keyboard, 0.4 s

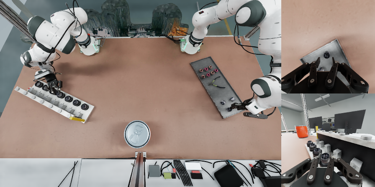R -724 859 314, 44 22 -87, -89 0 -45, 35. L 732 865 177, 0 100 1, -99 -1 16, 50. Camera 943, -2 94 33, 100 2 0

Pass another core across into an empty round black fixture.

R> x35 L> w1
